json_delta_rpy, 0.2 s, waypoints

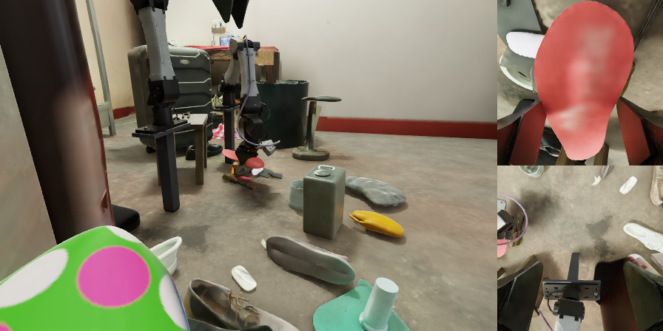R 270 -317 609, 47 1 -88, 1 -100 -1, 87. L 179 53 113, 6 22 -97, -23 -95 -23, 72. Camera 545 -1024 490, -30 89 -34, 95 32 0

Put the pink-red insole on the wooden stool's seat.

{"right": {"position": {"x": -0.2, "y": 0.1, "z": 0.1}}, "left": {"position": {"x": -2.7, "y": 5.9, "z": 11.9}, "rotation": {"roll": 1.1, "pitch": 0.3, "yaw": 0.0}, "grip": 0.37}}
